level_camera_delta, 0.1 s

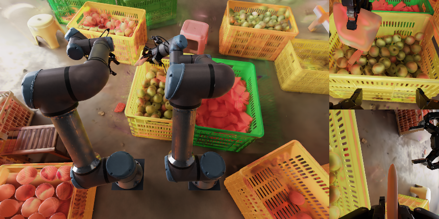R -121 827 857, -72 65 25, -61 -76 22, 16. L -284 848 785, 61 79 -5, -8 0 -100, 87. Camera 1305, 1 86 51, 100 -2 0

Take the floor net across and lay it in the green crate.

R635519530498529497485 L500500500500500500501
